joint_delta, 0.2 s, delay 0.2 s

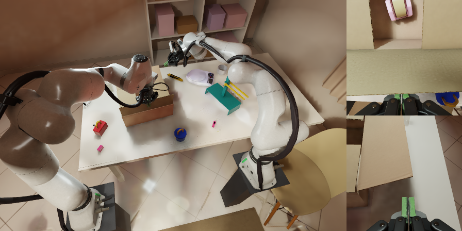R joints 1 57 24 -62 38 131 -103, 782 -118 193, 11 77 -62, 98 0 18, 0. L joints -43 8 -3 -118 3 128 -51, 413 67 222, 4 0 -100, 10 -100 1, 0. Camera -306 84 1084, 57 -13 -81, -23 -97 0

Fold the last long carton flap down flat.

R500503500502500500500501 L534568513609498453554500
